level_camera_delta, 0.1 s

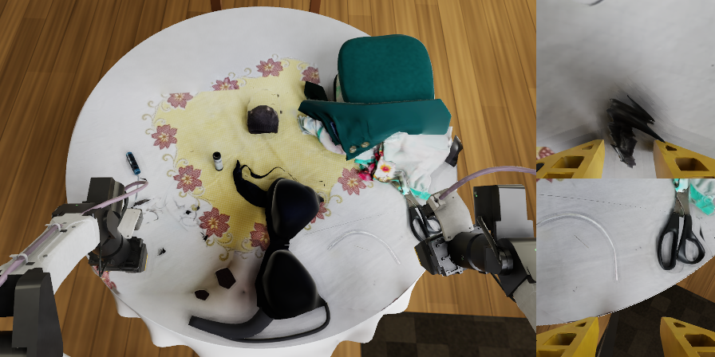R 308 751 239, -16 92 37, 92 0 39, 38. L -285 891 244, 0 100 -1, 100 0 -4, 30. Camera 904, 1 90 45, 100 -1 0

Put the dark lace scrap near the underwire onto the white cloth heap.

R500500500500500500501 L502477514500502500501
